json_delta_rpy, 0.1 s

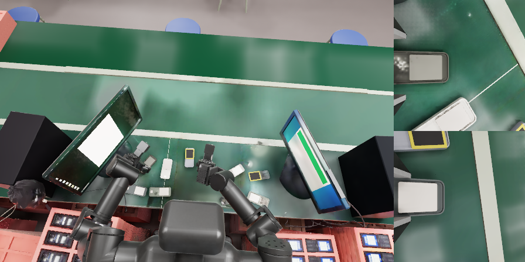R 458 -48 49, 49 -7 -87, -15 -99 0, 50. L 420 291 46, 30 -19 -94, -54 -84 0, 70. Camera 57 -6 1314, 42 2 -91, 8 -100 2

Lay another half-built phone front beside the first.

{"right": {"position": {"x": -7.3, "y": 3.9, "z": 0.3}, "rotation": {"roll": 0.2, "pitch": 0.1, "yaw": 4.0}, "grip": 0.29}, "left": {"grip": 0.65}}
